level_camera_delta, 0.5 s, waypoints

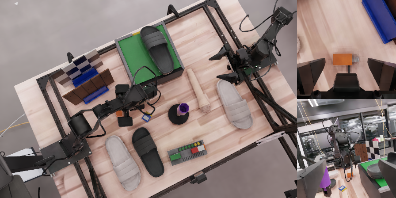R 284 1126 335, -95 -20 -24, -28 21 94, 80. L -127 1311 196, -42 91 -3, -10 -1 99, 80. Camera 1386, 1 98 18, 100 -1 0

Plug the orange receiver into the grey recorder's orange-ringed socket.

L501556499500500499500
